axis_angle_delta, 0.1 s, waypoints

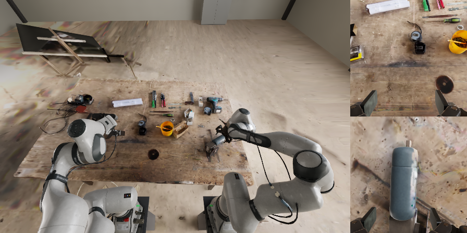R 485 -376 106, -1 21 -98, -80 -59 -12, 87. L 349 358 405, 49 1 -87, -3 -100 -3, 89. Camera -117 -15 1149, 63 1 -78, 0 -100 -1

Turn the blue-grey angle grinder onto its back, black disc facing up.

right position: -1.5 -0.4 0.0; rotation: 0.60 -0.78 -0.18 22.6; gripper: 8.7
